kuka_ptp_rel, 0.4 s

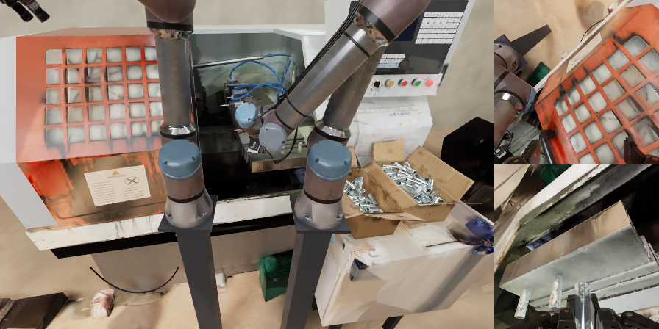R joints -12 -80 -153 -50 46 108, 359 -70 242, 65 -31 -69, 42 91 -2, 18. L joints 17 -85 -62 -146 72 144, 121 545 713, 41 -26 -87, 53 85 0, 88. Camera -564 13 732, 84 1 -55, 1 -100 0

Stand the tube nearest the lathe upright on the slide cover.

R: PTP_REL {A1 2.18, A2 -17.74, A3 0.47, A4 1.14, A5 -8.53, A6 14.68}
R: GRIP(0.0)
